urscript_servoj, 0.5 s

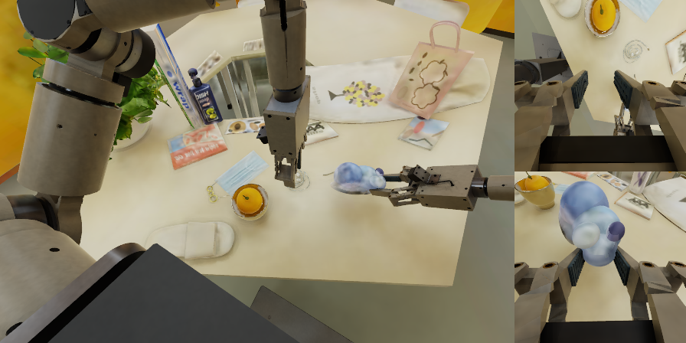R joints 13 100 111 35 -140 -45 75, 577 -18 91, 10 76 -64, 99 -12 1, 39. L joints -53 94 17 -61 50 -93 19, 423 144 262, 0 0 -100, 98 18 0, 36. Base. Head 32 59. Camera 210 29 624, 42 41 -81, 50 -85 -17
servoj([0.2312, 1.7500, 1.9336, 0.6152, -2.4404, -0.7773, 1.3127]) # right
rq_move(125) # right
servoj([-0.9294, 1.6425, 0.2895, -1.0647, 0.8659, -1.6227, 0.3350]) # left
rq_move(133) # left
set_base([0.000, 0.000, 0.0000])
set_head([0.5535, 1.0210])

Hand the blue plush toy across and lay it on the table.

servoj([0.1295, 1.7307, 1.9247, 0.4706, -2.5231, -0.8299, 1.3617]) # right
rq_move(188) # right
rq_move(135) # left
set_base([0.000, 0.000, -0.0007])
set_head([0.5523, 1.0203])
